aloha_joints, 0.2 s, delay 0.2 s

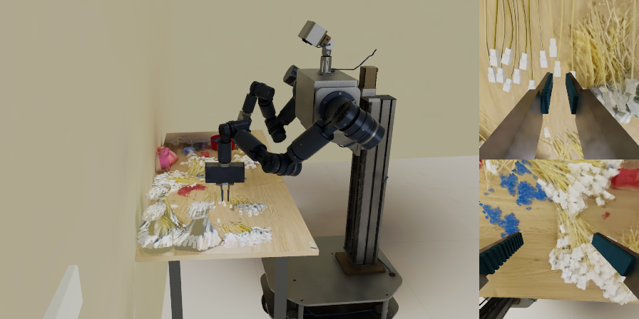R joints 121 -67 61 132 35 -127 -131, 315 -430 128, 31 1 -95, 0 -100 -1, 92. L joints -127 -118 149 -60 -22 97 29, 404 21 40, -1 -10 -99, -100 8 0, 17. Camera 522 1777 855, -10 -93 -34, -99 10 0
[-2.216, -2.067, 2.595, -1.054, -0.383, 1.687, 0.504, 0.19, 2.115, -1.161, 1.063, 2.310, 0.607, -2.223, -2.287, 1.00]

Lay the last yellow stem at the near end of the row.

[-2.214, -2.065, 2.597, -1.023, -0.380, 1.662, 0.509, 0.20, 2.115, -1.161, 1.063, 2.310, 0.607, -2.223, -2.287, 1.00]
